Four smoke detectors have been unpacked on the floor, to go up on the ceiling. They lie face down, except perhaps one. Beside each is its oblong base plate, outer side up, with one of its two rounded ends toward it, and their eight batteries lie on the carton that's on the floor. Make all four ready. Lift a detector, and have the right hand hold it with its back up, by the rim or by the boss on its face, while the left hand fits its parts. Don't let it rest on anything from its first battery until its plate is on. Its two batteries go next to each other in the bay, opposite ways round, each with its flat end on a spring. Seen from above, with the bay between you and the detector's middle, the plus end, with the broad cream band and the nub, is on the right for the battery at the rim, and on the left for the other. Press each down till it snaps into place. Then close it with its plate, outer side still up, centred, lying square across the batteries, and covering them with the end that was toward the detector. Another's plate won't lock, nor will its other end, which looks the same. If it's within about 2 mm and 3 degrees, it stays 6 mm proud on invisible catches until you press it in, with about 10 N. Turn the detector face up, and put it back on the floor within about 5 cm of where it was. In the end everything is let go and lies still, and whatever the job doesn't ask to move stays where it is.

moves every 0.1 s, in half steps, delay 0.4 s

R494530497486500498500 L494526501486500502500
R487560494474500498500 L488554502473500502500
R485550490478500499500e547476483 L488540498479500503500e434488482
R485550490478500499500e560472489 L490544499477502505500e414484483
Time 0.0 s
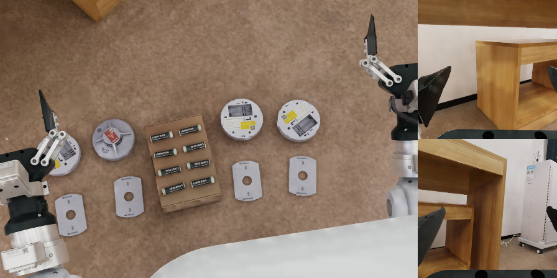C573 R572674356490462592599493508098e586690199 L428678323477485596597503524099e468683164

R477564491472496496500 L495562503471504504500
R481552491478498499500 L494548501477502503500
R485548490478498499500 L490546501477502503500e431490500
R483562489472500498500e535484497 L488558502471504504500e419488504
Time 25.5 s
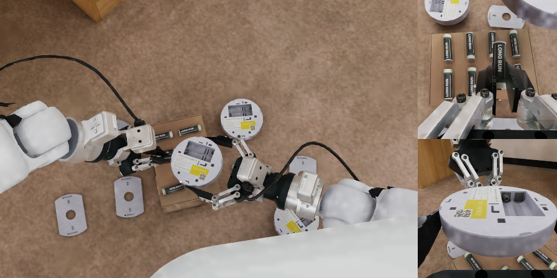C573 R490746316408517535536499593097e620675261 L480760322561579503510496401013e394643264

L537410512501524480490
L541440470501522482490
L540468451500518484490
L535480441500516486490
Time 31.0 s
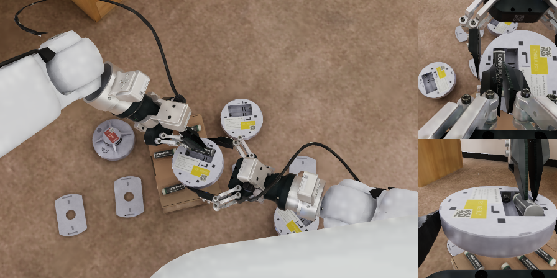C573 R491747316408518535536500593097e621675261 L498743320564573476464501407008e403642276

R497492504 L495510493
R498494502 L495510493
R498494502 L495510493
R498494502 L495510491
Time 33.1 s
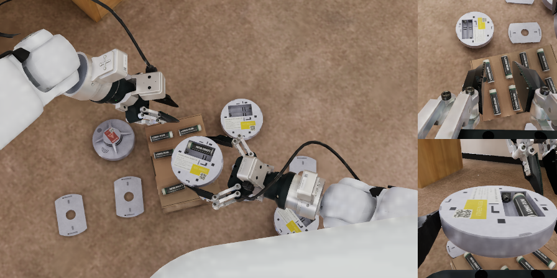C573 R491746316408517535536499593097e621674261 L484752341559580501503499400031e401646272

L503530507500488500500
L502534502500490500500
L504526501500494500500
L502520502500494500500
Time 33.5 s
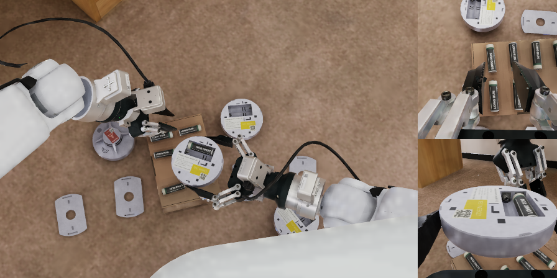C573 R491746316408517535536499593097e621674261 L483763340557582509515500401031e401652268

L504516503
L502516500500496500500
L501514504502496500500
L502514502500496500500
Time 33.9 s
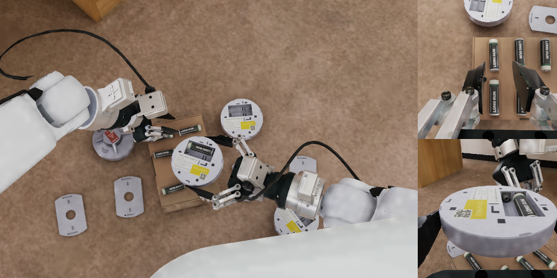C573 R491746316408517535536499593097e621674261 L483769341556582512521500402031e403656267

L504512503500496500500
L502506502
hold
hold
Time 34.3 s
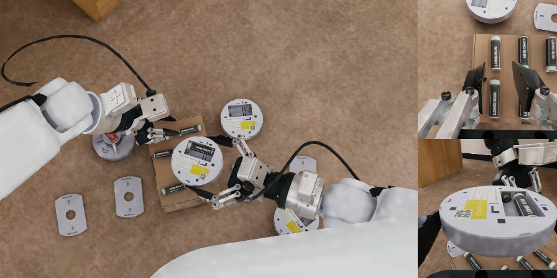C573 R491746316408517535536499593097e621674261 L483772341556582514524500403031e404658267

hold
L517524507
L532548513500498500500
L527538506
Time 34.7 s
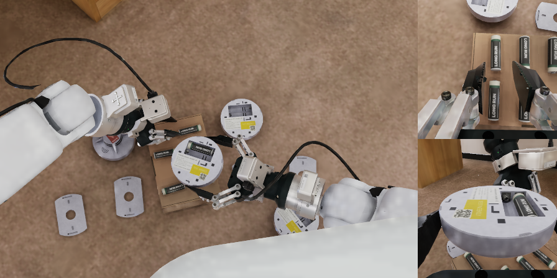C573 R491746316408517535536499593097e621674261 L484774341556582515525500403031e405659267

L510526503
L507526507
L514522502
L506514501
L498508502500500502469
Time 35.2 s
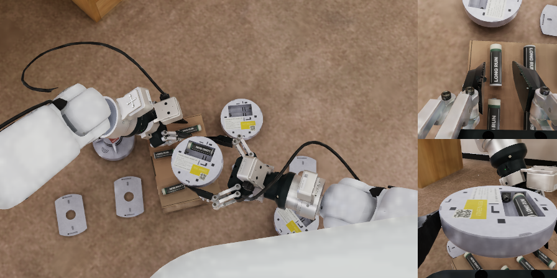C573 R491746316408517535536499593097e621674261 L489780343556582515526500403031e411663269

L500504498500500500469
L500502498500500500480
L500502498500500500488
L500452498500500500488
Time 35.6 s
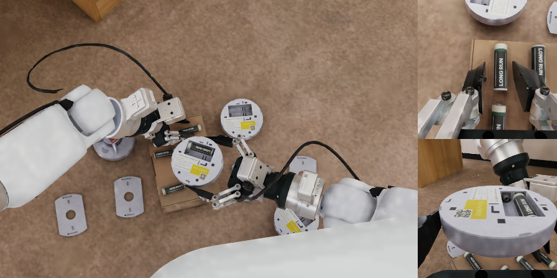C573 R491746316408517535536499593097e621674261 L490783344555582515527500404026e413665270

L498404498500500500488
L503422507
L512470502e491498493
L505502493e501510492
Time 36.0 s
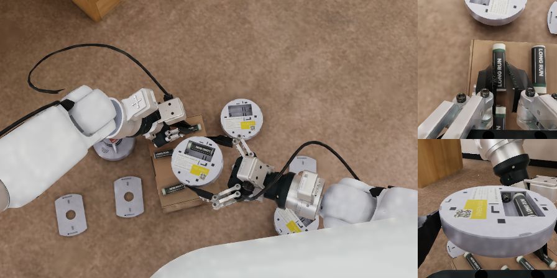C573 R491746316408517535536499593097e621674261 L491784344555582515526500404013e414665270

hold
hold
hold
hold
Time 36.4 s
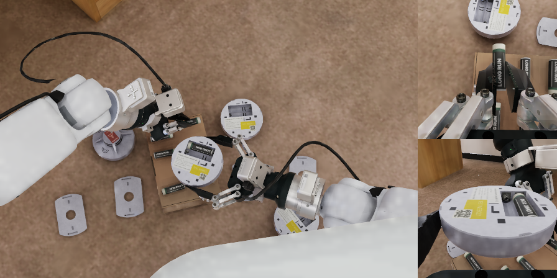C573 R491746316408517535536499593097e621674261 L491772343555582515526500404013e407660268

L498458500501512504490
L498416500501524508490
L503388509505530509490
L506394501503530509490
L505402482501530506490
L504404472501530506490e481456503
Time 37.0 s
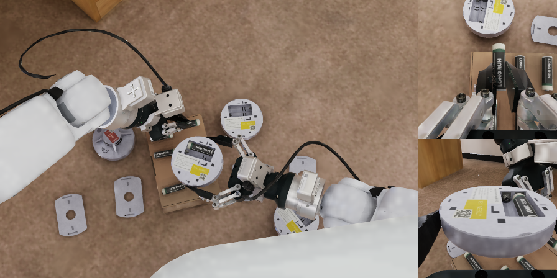C573 R491746316408517535536499593097e621674261 L490767342554583512521500402013e406657269

L506418446501532506490e477464493
L516422434501532504490
L517444428500528502490
L516464436500522502490
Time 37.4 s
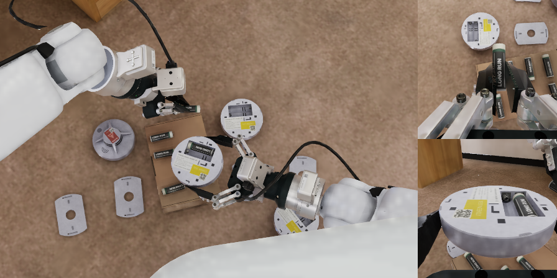C573 R491746316408517535536499593097e621674261 L490748342551586503502502400013e402646273

L509480441498518502490
L508484463500514502490
L505506479500510500490
L507520483500508500490
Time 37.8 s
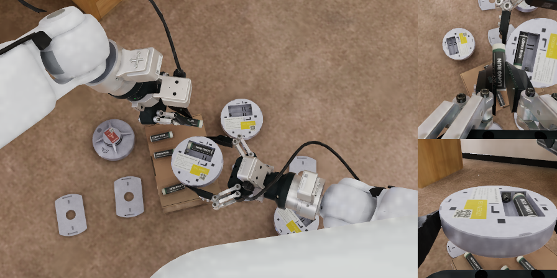C573 R491746316408517535536499593097e621674261 L492732328547588491479501402013e397638272

L507526483498506502490
L508520489500506500490
L505516493e504518499
L503516492500504500490e505516497
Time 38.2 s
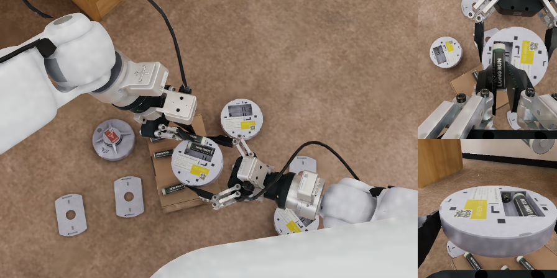C573 R491746316408517535536499593097e621674261 L493731321545588486470501405013e396637271

L505512493
L507512495500504500490
L507514493
L505508495
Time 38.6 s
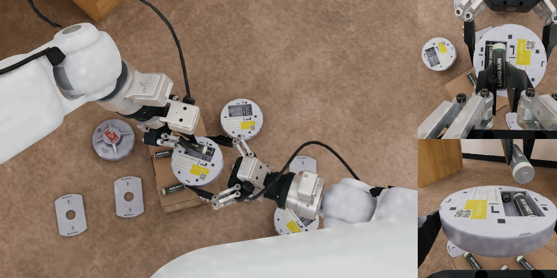C573 R491746316408517535536499593097e621674261 L494735319544588485467500406013e398639272

L502504498
hold
hold
hold
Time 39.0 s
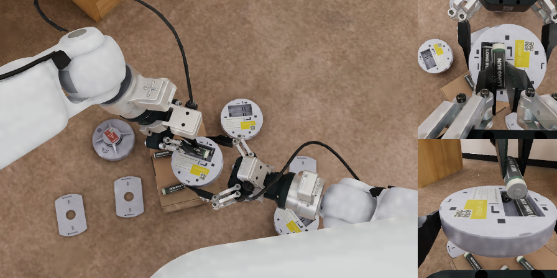C573 R491746316408517535536499593097e621674261 L495738318544588483465500406013e398641272

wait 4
L502508500
L502514500498502498490
L502518498
L500520498
L503514496
L503508496
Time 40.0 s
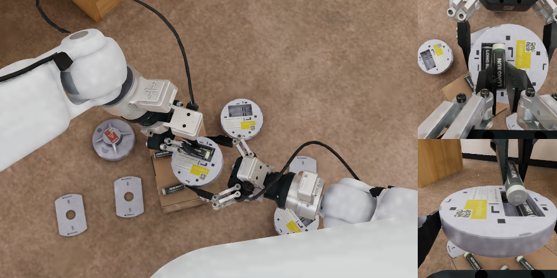C573 R491746316408517535536499593097e621674261 L495739318544588483464500407013e399641272

L502504498500500500514
L500502498500500500508
L500500500500500500506
hold
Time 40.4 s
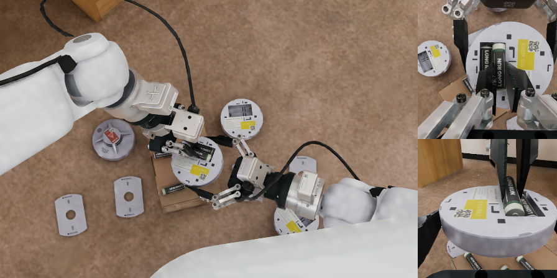C573 R491746316408517535536499593097e621674261 L496742318545588482464500407013e400643273

hold
hold
hold
hold
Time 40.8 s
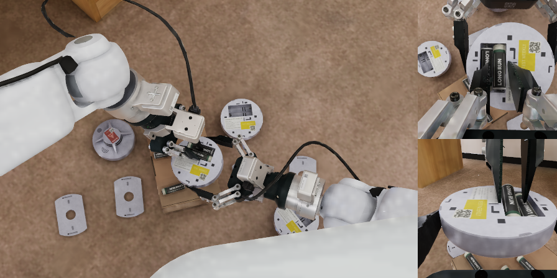C573 R491746316408517535536499593097e621674261 L496742318545588483464500407021e400643273

L491492503496500487500
L485486504490500474500
L478494511488496472488
L489500508488496472488
L493512505492496485492
L495520505
L504510503
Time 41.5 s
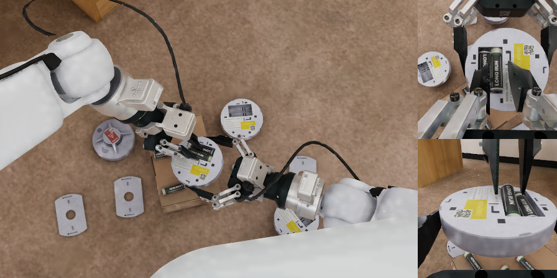C573 R491746316408517535536499593097e621674261 L496740317555580478463500407019e399644271

L500512498
L499514496
L499516494
R498496502 L497518493
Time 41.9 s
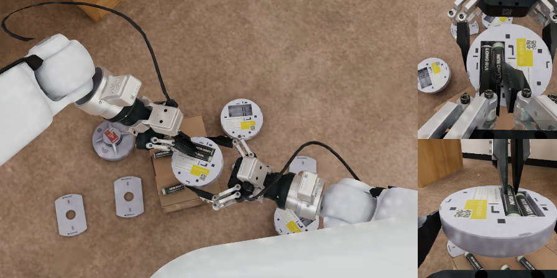C573 R491746316408518535536499593097e621674261 L495741318563574476464500407009e399648269

R496494501 L497522493
R496492501 L497524493
R496492501 L495520493
R496494501 L495514493
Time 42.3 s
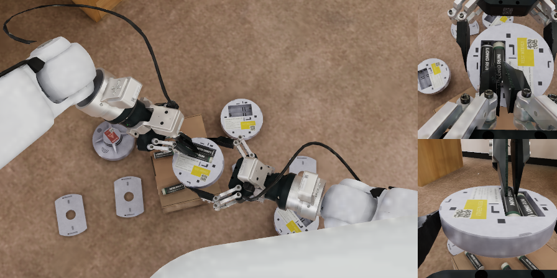C573 R491747316408518535536499593097e621674261 L495743318564573476464500407009e400648269

R496494501 L495512493
R496494501 L495512493
R496494501 L495512493
R496494501 L495512493
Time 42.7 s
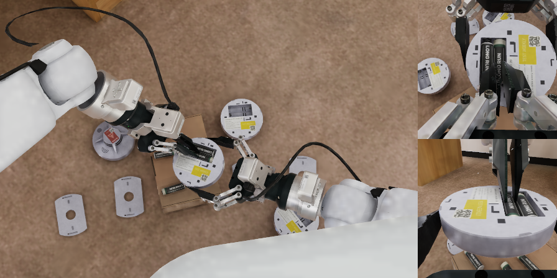C573 R491747316408518535536499593097e621674261 L495744318564573476464501407009e400649269

R496494501 L495512493
R496494501 L495512493
R496494501 L491468495
R498496502 L484424498
R504506503 L473446492499486504540
R516526498497502493490 L463492490501472508540
R515524494497502495490 L451522477498466512540
R509518493 L455522477499466510540
R505510495 L455524475499466508529e465502426
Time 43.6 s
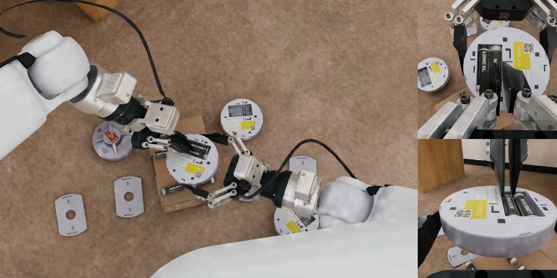C573 R488743317407514535535499594097e620675262 L493737318563574477467499406014e397645267

R502504498 L455526477497464506516e468502427
L456524481497464504505
L454524483497464504500
L452524481497464504500
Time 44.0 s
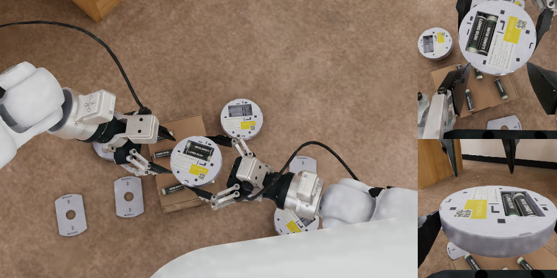C573 R490745316408517535536500593097e620675261 L483740315561579493491497400068e388642254

L452524481495464503500
L452526481493464503500
L452526483493464503500
L450526482493464503500
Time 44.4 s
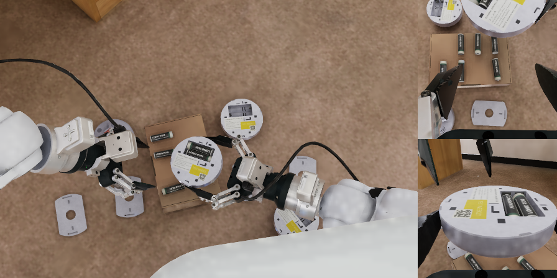C573 R490746316408517536536500593097e621675261 L473746312558581508519496402078e383642241

L450526482493464503500
L450528480491464503500
L450528480491464503500
L450526482491464505500
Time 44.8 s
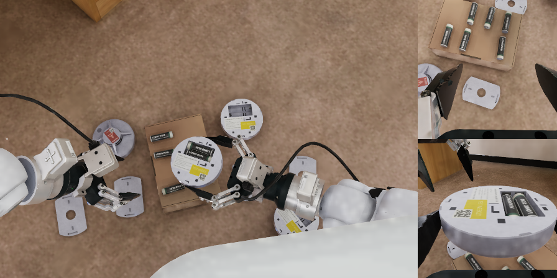C573 R490746316408517536536500593097e621675261 L463752309553583519544493411078e380640231

L450526482489464504500
L452526483489466504500e500502474
L448526482489466504500e500504474
L450524484489464504500
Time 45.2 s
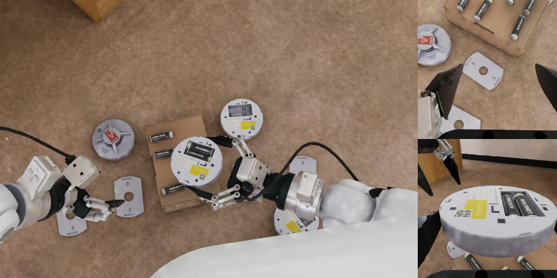C573 R490746316408517536536500593097e621675261 L454757306546585527564489424078e379638225

L450526484489464506500
L454528485489466506500
L454528483489466506500
L457532488491466509500
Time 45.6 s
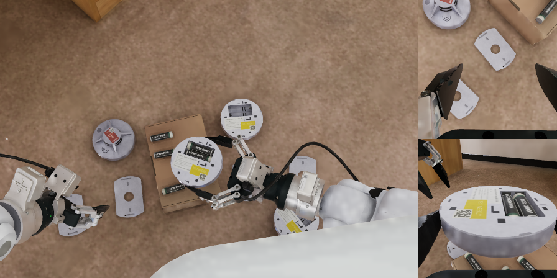C573 R490746316408517536536500593097e621675261 L442764302534589531584486447078e378638220

L463536488491466509500
L471540492491466507500
L470544496493464509500
L480546499493466509500
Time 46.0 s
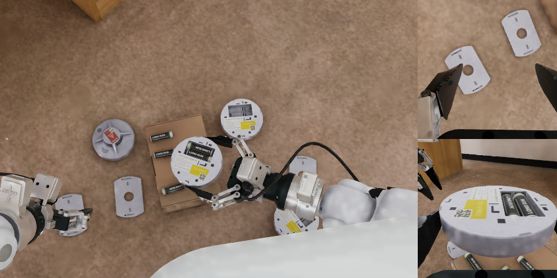C573 R490746316408517536536500593097e621675261 L432770298521593531595488472078e379640219

L488542498493472507500
L491530503497480506500
L493524503499486506500
L496524501497488504500
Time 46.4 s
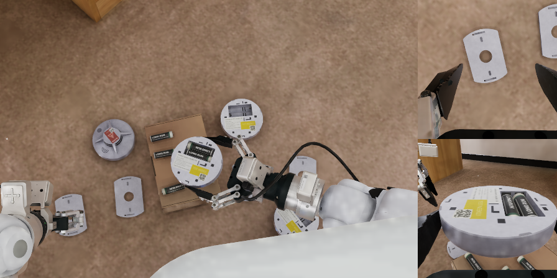C573 R490746316408517536536500593097e621675261 L426777297509595530600492496078e380645221

L498522502498490502500
L495516503499492504500
L498514502500492502500
L500514502500494502500
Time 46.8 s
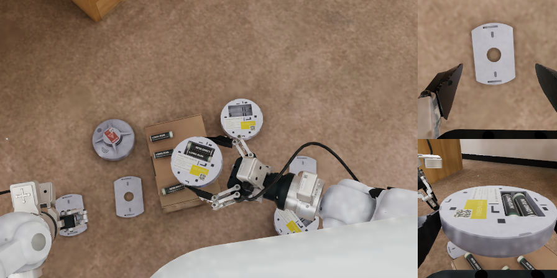C573 R490746316408517536536500593097e621675261 L425785297499596527599497513078e384652223

L495514503499494504500
L499514504500494502500e511520496
L500508502e507514493
L496502499
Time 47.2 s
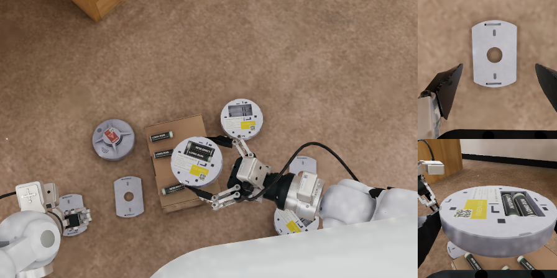C573 R490746316408517536536500593097e621675261 L425788297497596526598498518078e385656225

hold
hold
hold
L497518504
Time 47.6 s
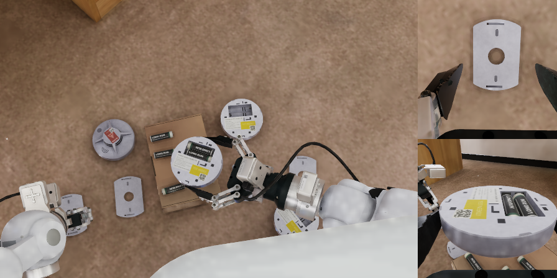C573 R490746316408517536536500593097e621675261 L424791297494596526598500521078e387659224

L497536508
L499540508
L495536505
L495526505
L498516502
L500506502500498500460
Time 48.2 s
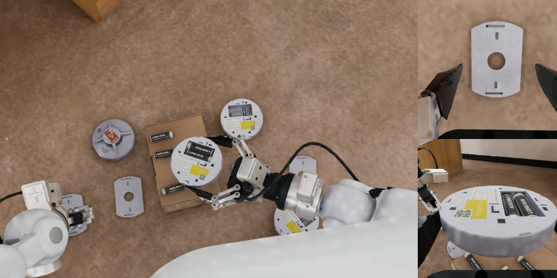C573 R490746316408517536536500593097e621675261 L424794298494596526598500521078e389661225

L502502500500500500460
L502500500500500500460
L502500500500500500460
L502500500500500500460
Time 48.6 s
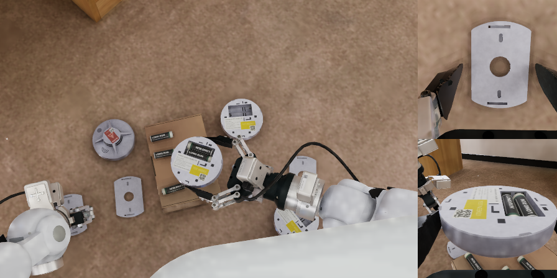C573 R490746316408517536536500593097e621675261 L423799299494596526598500522073e391664227

L502500500500500500460
hold
hold
L500452500
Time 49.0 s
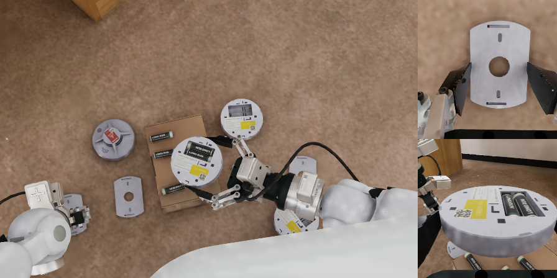C573 R490746316408517536536500593097e621675261 L423799299494596526598501522060e391664227

L500404500
L499426510
L509474509e496494487
L505500497e501504490
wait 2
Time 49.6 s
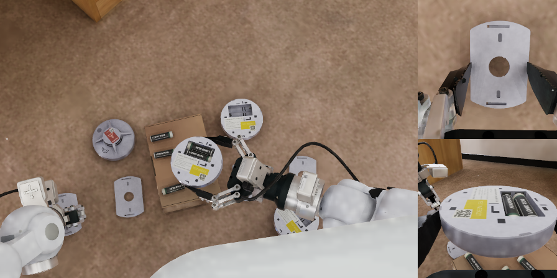C573 R490746316408517536536500593097e621675261 L423789299493597525598501522060e387659225

hold
hold
L512456504498508498490
L523416507499516496490
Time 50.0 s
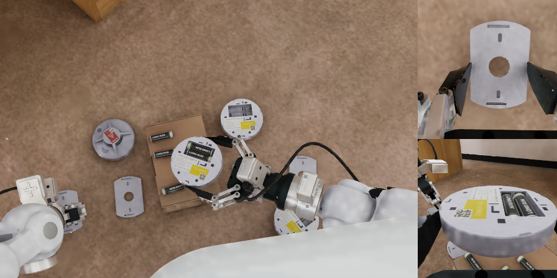C573 R490746316408517536536500593097e621675261 L424788299494597525598501522060e387658224

L547404523501518496490
L572418519499518496490
L590428521501518494490
L590434523501518494490
L594436522499520494490
L589434525501520494490
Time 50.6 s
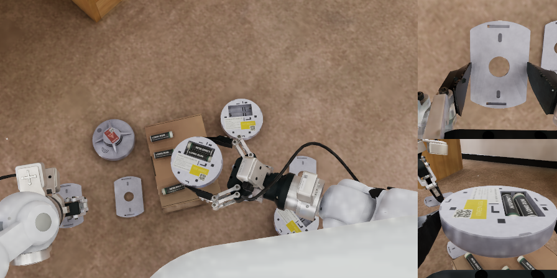C573 R490746316408517536536500593097e621675261 L430773301498597524599499512060e384653224

L589434525501518494490
L590436523501518494490
L590436523503520494490e511496560
L588436523503518494490e512488569
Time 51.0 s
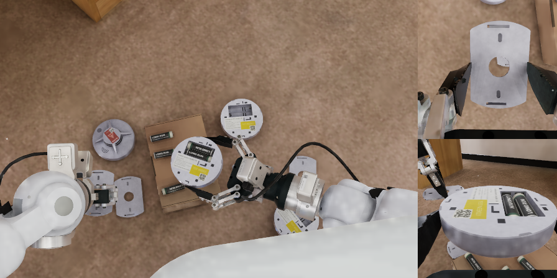C573 R490746316408517536536500593097e621675261 L446762304504597523600496500060e385654227

L586438521501518496490
L586438519501520496490
L578448520503518494490
L564460518503514496490e517480563
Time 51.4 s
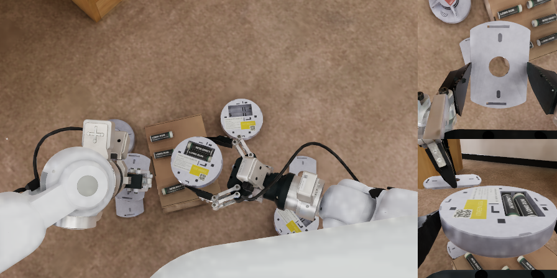C573 R490746316408517536536500593097e621675261 L464749309511597522599492486060e387656237

L551472512500510498490e513470563
L533482509502506500490
L522508503500504500490
L518522501500504498490e506484525
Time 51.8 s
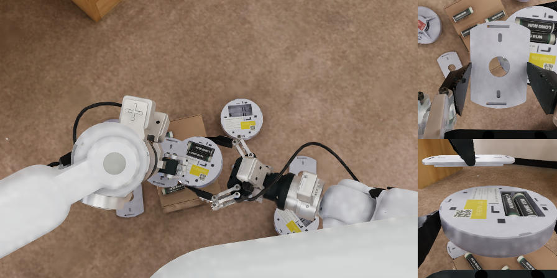C573 R490746316408517536536500593097e621675261 L481737313517596521596489473060e392657249

L514526500e504474529
L508522501500504502490
L508518501
L506516501
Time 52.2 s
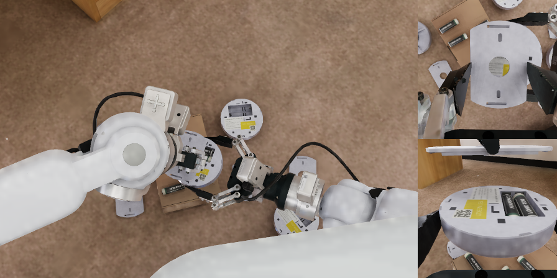C573 R490746316408517536536500593097e621675261 L490734315520596521594488468060e395653259

L506514499500502498490e502472525
L509514497e502464529
L502514502
L504512499
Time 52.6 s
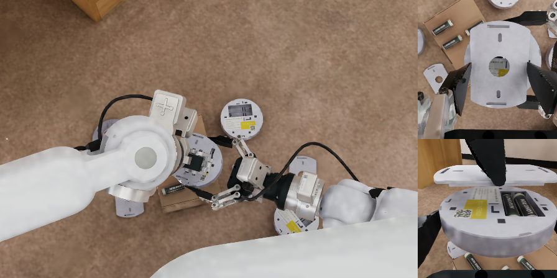C573 R490746316408517536536500593097e621675261 L492737315520596521593488466060e396651263

L502504500e502486512
L500502500e501484510
hold
hold
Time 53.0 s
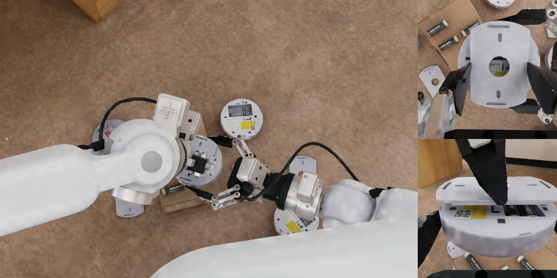C573 R490746316408517536536500593097e621675261 L494740315521595521593488465060e397647266

hold
hold
hold
L500504498498502500490
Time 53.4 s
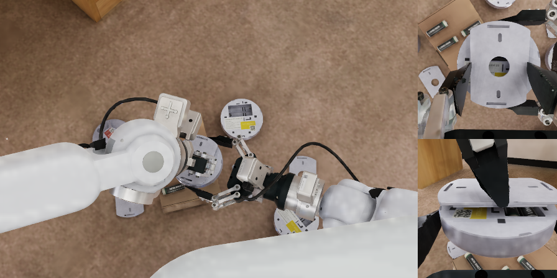C573 R490746316408517536536500593097e621675261 L494740315521595521593488465060e397645268

L500506498498504498490
L499508496
L495512493e502478514
L495514491e503472519
R500496502 L495514491
R498494502 L498518490
R498494502 L496518489
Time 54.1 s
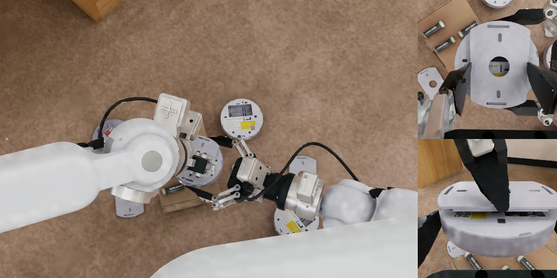C573 R490746316408517536536500593097e621675261 L495741315523595520592486463060e397645268

R498494502 L496514489e505492509
R498492502 L494512489e503490509
R497494504 L494508489
R497496504 L496508489
